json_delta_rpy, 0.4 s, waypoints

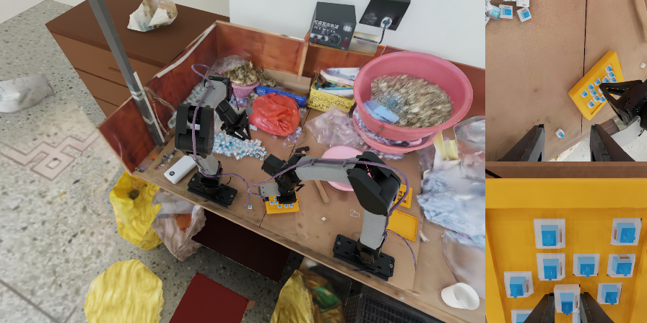R 80 30 30, 1 1 -100, 86 51 1, 14. L 193 244 176, 0 -62 -79, 1 -79 62, 25. Camera -353 0 928, 49 23 -84, 43 -90 0

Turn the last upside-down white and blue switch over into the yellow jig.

{"right": {"position": {"x": 1.2, "y": 6.4, "z": -1.8}, "rotation": {"roll": -0.2, "pitch": -0.2, "yaw": 0.0}, "grip": 0.08}, "left": {"position": {"x": -0.1, "y": -0.6, "z": 0.3}, "rotation": {"roll": 0.3, "pitch": 0.2, "yaw": -0.1}}}
